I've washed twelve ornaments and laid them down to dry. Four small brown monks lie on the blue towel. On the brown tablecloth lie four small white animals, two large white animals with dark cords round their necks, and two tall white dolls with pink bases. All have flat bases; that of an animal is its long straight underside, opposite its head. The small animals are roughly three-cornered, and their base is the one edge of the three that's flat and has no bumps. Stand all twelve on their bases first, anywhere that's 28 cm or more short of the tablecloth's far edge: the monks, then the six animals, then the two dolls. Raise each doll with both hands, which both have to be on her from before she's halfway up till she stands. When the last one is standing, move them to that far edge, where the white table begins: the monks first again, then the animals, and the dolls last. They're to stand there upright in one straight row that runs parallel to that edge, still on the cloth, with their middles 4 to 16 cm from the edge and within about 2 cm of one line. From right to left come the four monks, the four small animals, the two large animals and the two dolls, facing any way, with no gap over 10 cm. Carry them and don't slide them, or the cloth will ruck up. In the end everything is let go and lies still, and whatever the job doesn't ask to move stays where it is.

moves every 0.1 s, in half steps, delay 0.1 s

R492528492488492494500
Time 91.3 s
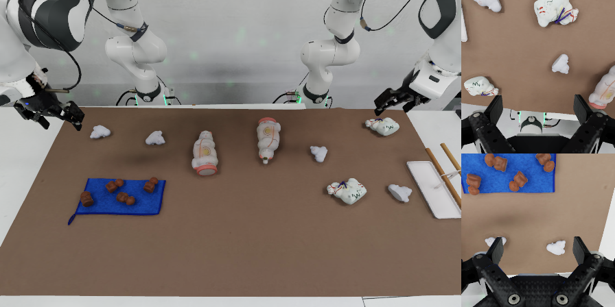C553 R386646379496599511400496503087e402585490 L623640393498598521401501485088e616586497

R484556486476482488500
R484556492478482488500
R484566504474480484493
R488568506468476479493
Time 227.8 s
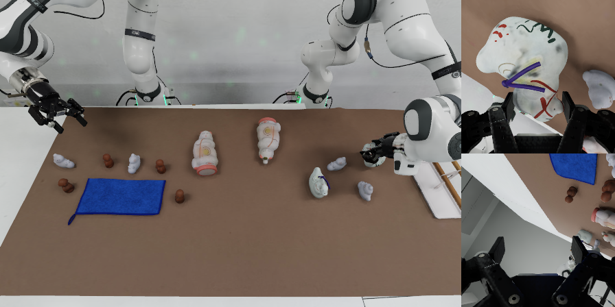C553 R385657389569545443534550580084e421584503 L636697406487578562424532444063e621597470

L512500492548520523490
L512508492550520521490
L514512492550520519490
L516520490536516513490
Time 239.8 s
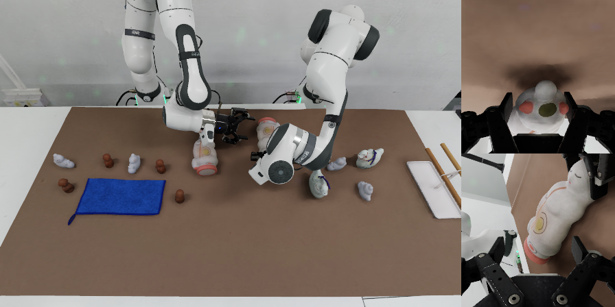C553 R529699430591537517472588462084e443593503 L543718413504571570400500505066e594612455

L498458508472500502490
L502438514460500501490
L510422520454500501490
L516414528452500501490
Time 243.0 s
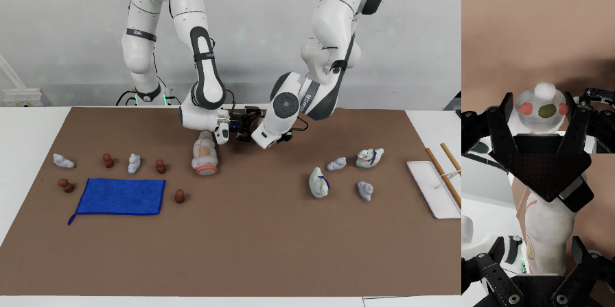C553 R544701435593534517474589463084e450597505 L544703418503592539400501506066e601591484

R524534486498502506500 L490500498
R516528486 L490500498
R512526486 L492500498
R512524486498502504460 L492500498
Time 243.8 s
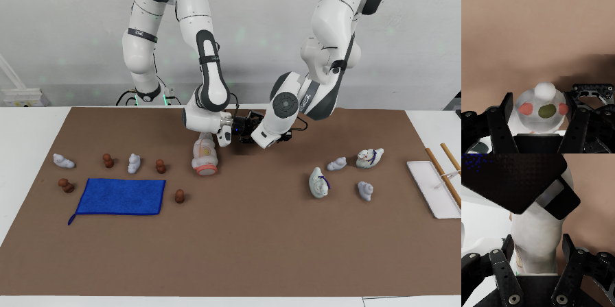C553 R545705434592536516471589463064e454600506 L544703418503592539400501506066e601591483

R514502500498498500460e516512510 L492500498
R514486504490498500460 L492482504492500502490
R512472510484498502490 L490462510486500502490
R512454516470498501490 L490434520470500503490
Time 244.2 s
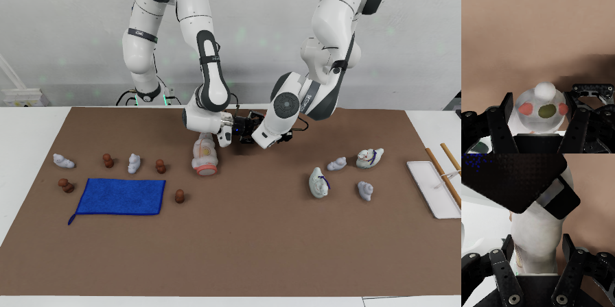C553 R545705433592536515471588463064e454600507 L544702417503592539400501505066e601591485

R514438526458498503490 L491412532458500503490
R508426522454498501490 L485398530450500503490
R500422516454498499490 L480394526446498503490
R486432492456498497490 L468406503444496503490
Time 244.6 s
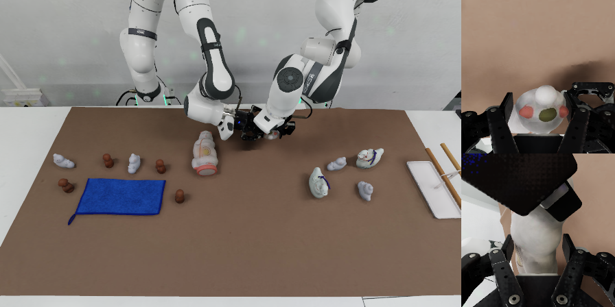C553 R547699431590542507468577444064e450597512 L545692416502597522400500508066e604587496

R475444470456496497490 L458422481446494505490
R465462449458496497490 L451440461450494505490
R461472435460496499490e494498500 L447452449452496505490
R469480447470498499490e502502500 L453466457464496505490
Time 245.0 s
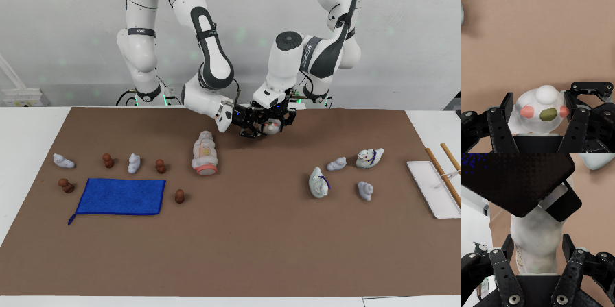C553 R544691425590543497468560427064e445593514 L542681411501600496400501507065e607584510

R471486442470498499490 L457472453464496503490
R473490434468498499490 L459474447464496503490
R477490432470498499490 L463476447464498503490
R477492424468498501490 L461478441464498503490
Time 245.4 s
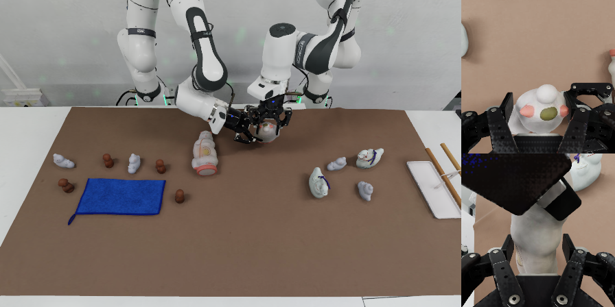C553 R539689415590542490468548418064e446594513 L537677403499598478400501506065e607584511

R475496416464498501490 L459482435462498503490
R477500426468498501490 L463486443466498503490
R475506424464498503490 L461492443464498503490
R477508426464500503490 L461496447462500503490
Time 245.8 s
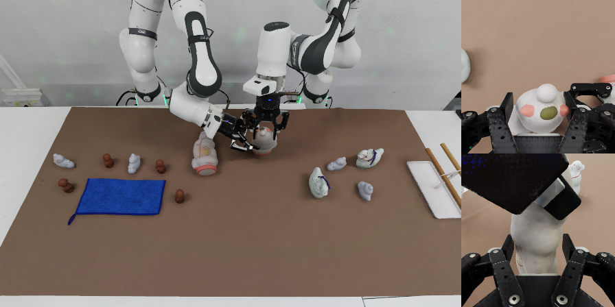C553 R535687403590540483469533411064e451597511 L533673394498592461400501505065e606585510

R481508440468500503490 L467498459468500503490
R485516448468500503490 L468506471466500503490
R487518456466500503490 L472510480466500503490
R489518464468498503490 L474510486470500503490
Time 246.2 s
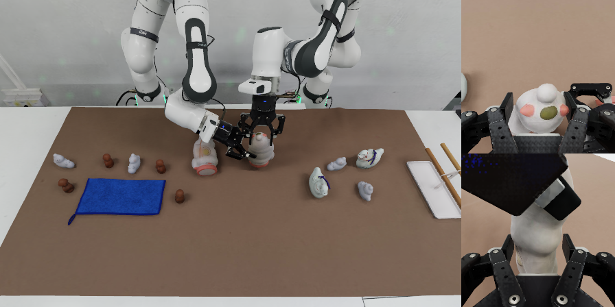C553 R531688394590538476468517407064e456601509 L530673387498584446400501506065e605585507

R490522472472498504490 L478516494474500506490
R492522478474500504490e538536507 L478516498476500506490
R494518484480500504490e530530509 L480514502482500506490
R496518492488500502490 L482516504490500504490
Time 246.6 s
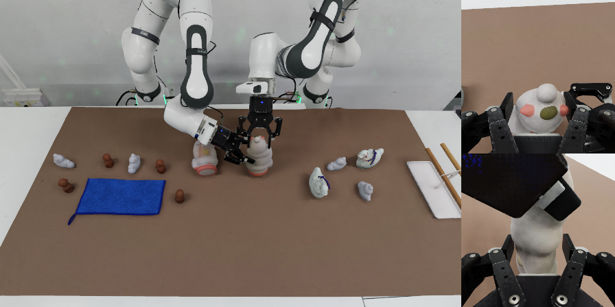C553 R530691390589535472469504405064e460604509 L529675385498576435400502505065e604585507

R496518494492500502490 L482516504494502506490
R494516494 L480514504496502506490
R494516496 L480514504496502506490
R494514496 L480512504496502504490
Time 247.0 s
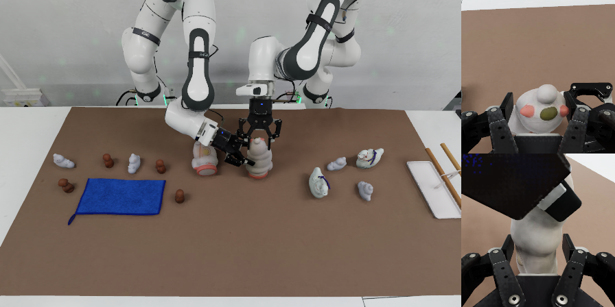C553 R530694390589535471469501405064e462607509 L529677385499574433400502504065e604585506

R494512496 L480512504496502504490
R494512496 L480510504496502504490
R494508496 L480508504496502504490
R496506496 L480504504496502504490
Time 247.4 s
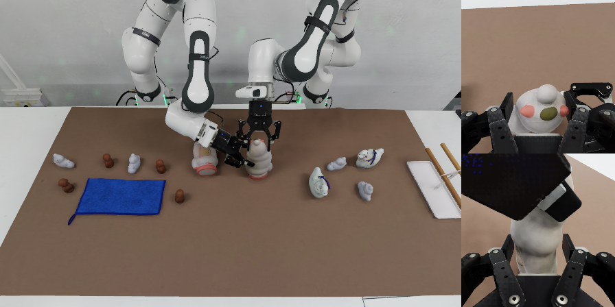C553 R530695390589535471469501405064e463608509 L529679385499574433400502504065e604585505

R496504496 L480502504496502504490
R496504496 L480502504496502504490
R496504496 L480502504498502504490
R496504496 L480502504498502504490
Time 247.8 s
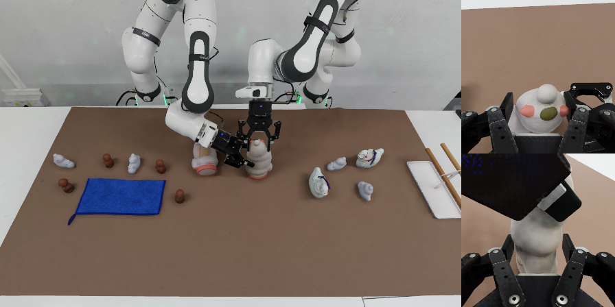C553 R530695390589535471469501405064e463608509 L529679385499574433400502504065e604585505

R496504496 L480502504498502504490
R496504496 L480502504498502504490
R496500496498502500519 L480502504498502504519
R496498496498502500519 L480500504498502504519
R496496496498502500519 L480498504498502504519
R494496498498500500514 L484498504498502504513
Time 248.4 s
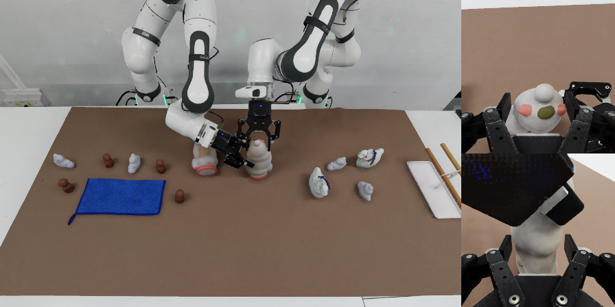C553 R531695390589534471469501405075e463608509 L527678386498574432400501504077e603585505

R486502498 L498484502
R482506498 L506468502
R482506498 L512440506
R482506498 L518418512500502494500
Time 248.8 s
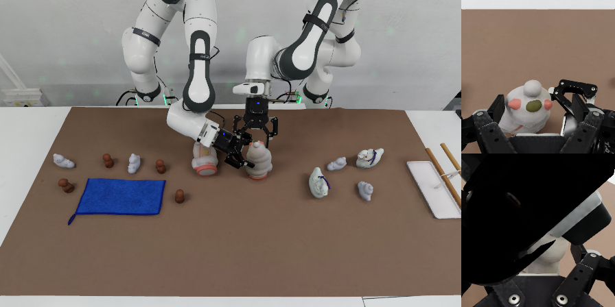C553 R532694390590534471469500405083e463608509 L524675386495574432400497504084e603585506

R482506498 L524418516498504492500
R472498502 L554426519500502490500
R464488505 L582440519506500488500
R462478511 L604450518510500488500
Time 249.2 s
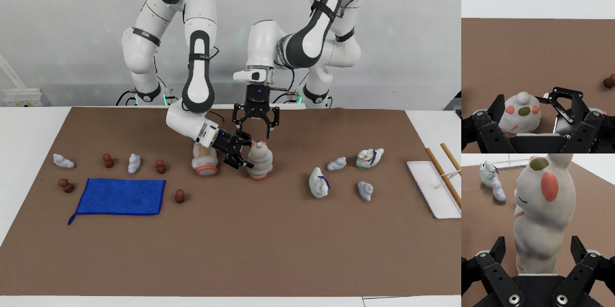C553 R530694389589534470469500405083e463608509 L524663386493574433400495505084e605585512

R456468521502500504500 L618472518512500490500
R449462531504500504500 L624492520514500490500
R443458537508500504500 L626508522518502490500
R451470537510498504500 L602514524516502492500
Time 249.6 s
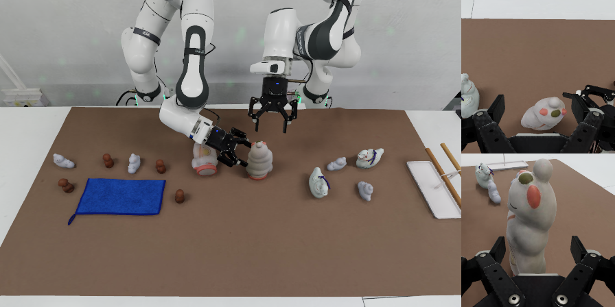C553 R525688387588534468467498406083e462606512 L538657386495577437400496503084e609584519

R439474535518502506500 L600514524516502492500
R423480531524508508500 L602514526518502492500
R410476528528510510500 L610514526520502492500
R426486529524508508500 L594512526516504494500
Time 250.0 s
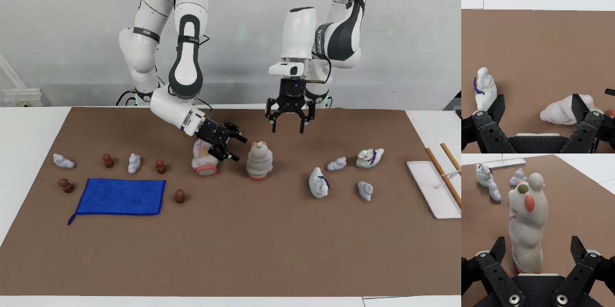C553 R517682389586539467464501407083e457602516 L551657385497582443400497501084e613584522

R426494527526510508500 L594512528518504494500
R422504525528512512500 L596514530520504494500
R414506523532514515500 L606512530522504494500
R430508521526512512500 L588512527518504496500
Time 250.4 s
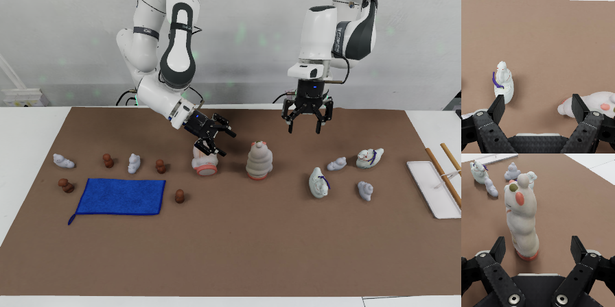C553 R506677390582546466458508409083e453599521 L564657386498586449400498500084e616585524

R428510519526514512500 L588510527520504496500
R422514517526516516500 L590512528520506496500
R412512515528518518500 L598510526522506496500
R424512515522514516500 L582506523518506498500
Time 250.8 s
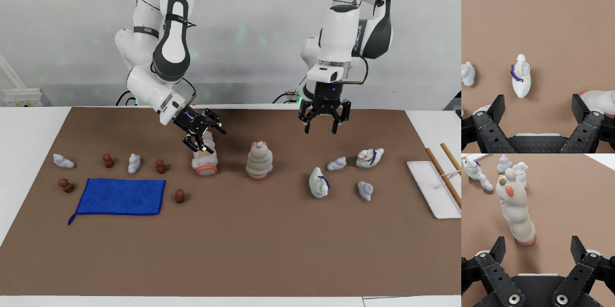C553 R497675390577554466452516414083e450597523 L577658387500590457400499499084e619585526

R422512515522516518500 L582506521518506498500
R418514517522518520500 L584506521518506498500
R410510518524520522500 L596506522520504498500
R424512519520516520500 L580506519516504498500
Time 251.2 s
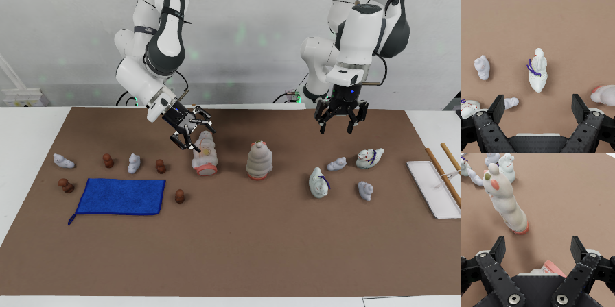C553 R487672389571561466444521420083e449597525 L589658387500593463400499498084e621585526

R422510521522516520500e504508524 L584504519516504498500
R416512521522518520500e502506522 L588506519516506498500
R408510520524522520500 L600506520516506498500
R422510519520518516500 L584506517514506500500
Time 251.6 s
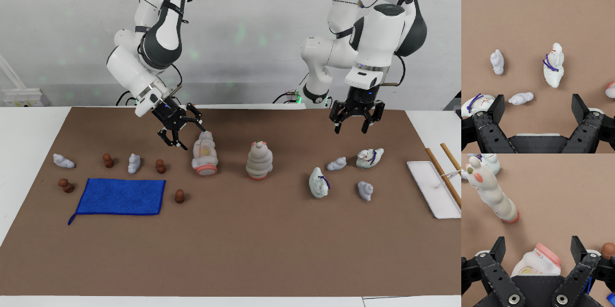C553 R477670389563569465435523428083e450598527 L601658388501595469400500498084e623585525

R416508519522520518500 L556508515510506500500
R406508518524522520500 L528508514508506500500
R400506516524524522500 L514510516508506498500
R392502512522526522500 L510510516508506498500
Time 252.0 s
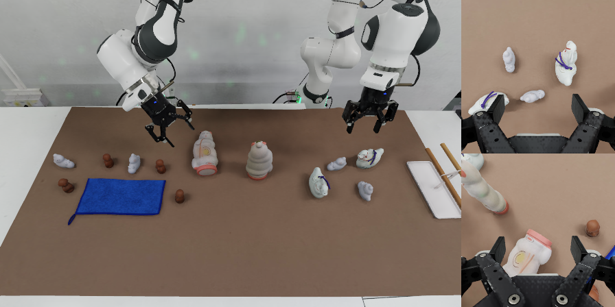C553 R467668389555576466427525437083e451599528 L608657388500596471400500497084e624585525

R388500508524530524500 L510510514506506498500
R394500506522528522500 L510508512506506500500
R392496506522530524500e512506484 L508508510504504500500
R388496506522530524500e510504482 L508506508
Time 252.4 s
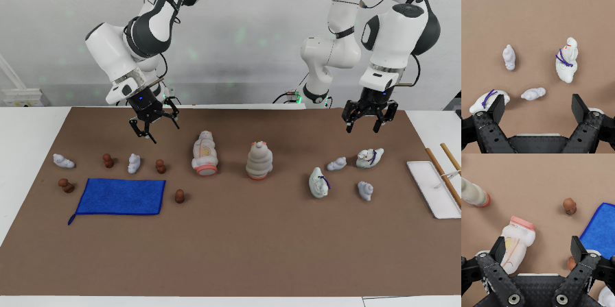C553 R454666390544583466417523450083e453601528 L608658389500596473400500499084e624585525

R394494506520528522500 L506504504
R392494506520530522500 L504502502
R388494506520532522500
R392494506518530522500
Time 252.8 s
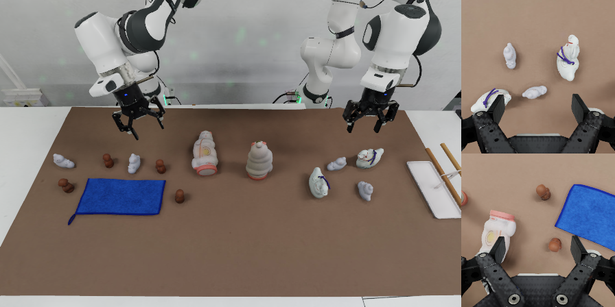C553 R441663389531589467408519465083e455601526 L609659389500597474400500500084e624585525

R390492506518530522500
R390492508518532524500
R394492508516530522500
R418496509514522518500e502498476
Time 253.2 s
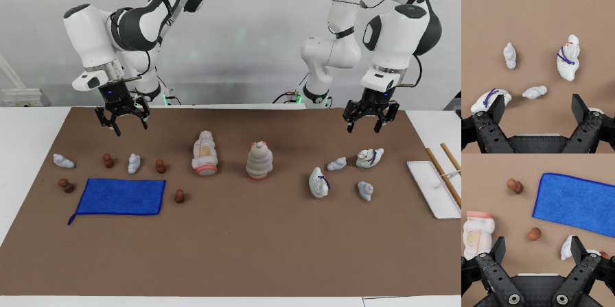C553 R427660388518593468403513480083e457603522 L609659389500597474400500500084e624585525

R428500511512518516500e500498480
R436502511512516514500
R438502511510516514500
R438502509510514514500
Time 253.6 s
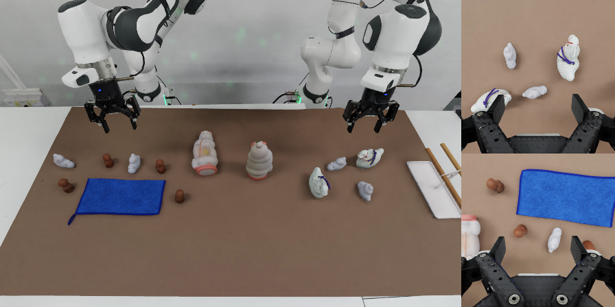C553 R420659388510595470401508490083e458603520 L609659389500597474400500500084e624585525

R442502509510512512500
R448502509510512512500
R452504509510510512500
R454506511510510512500
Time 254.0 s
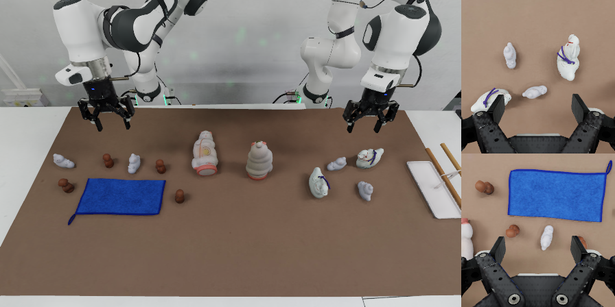C553 R415657388506595470400505495083e458603518 L609659389500597474400500500084e624585525

R454506511508510512500
R458508511508508510500
R462510511508506510500
R466510511508504508500
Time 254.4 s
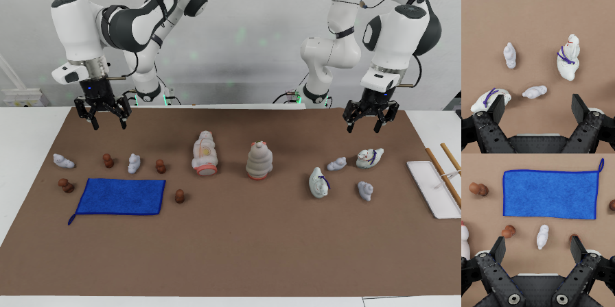C553 R413657388504596471400504498083e459604517 L609659390500597474400500500084e624585525

R470512511508504508500
R472512512508504508500
R472512512508504508500
R472512512508502508500
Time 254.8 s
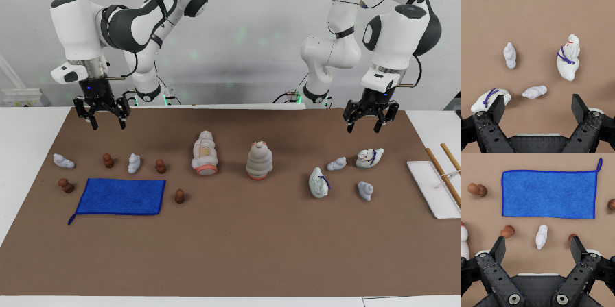C553 R412657388503596471400503499083e459604517 L609659390500597474400500500084e624585525

R478510508508502506500
R486508504506502504500
R494504500
hold
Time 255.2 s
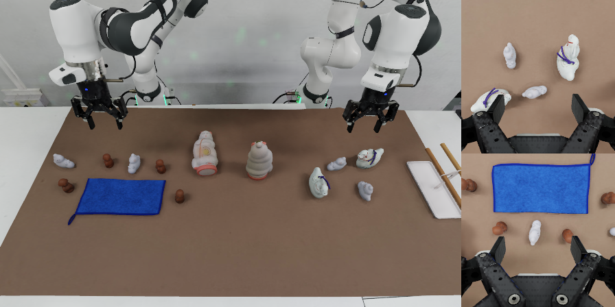C553 R409658390500597474400500501083e459604516 L609659390500597474400500500084e624585526

hold
hold
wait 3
R524516508500502484500 L476508510498516494500
R546532517501504470500 L450518519496532490500
